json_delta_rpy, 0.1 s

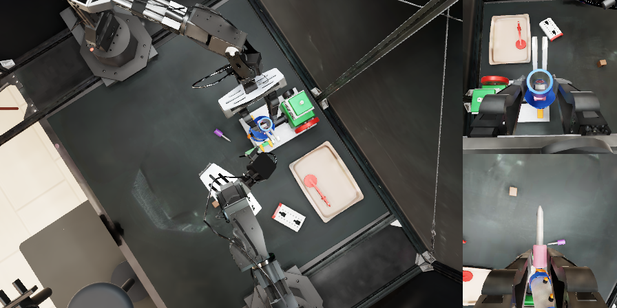R 53 -57 216, -1 22 -98, -23 95 21, 15. L 211 10 250, -4 -65 -76, -100 7 -1, 32. Camera 92 -31 1059, 2 3 -100, 84 -55 0

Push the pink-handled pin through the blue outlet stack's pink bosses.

{"right": {"position": {"x": 10.6, "y": -4.5, "z": 0.7}, "rotation": {"roll": 0.6, "pitch": 2.5, "yaw": -8.7}, "grip": 0.00}, "left": {"grip": 0.00}}
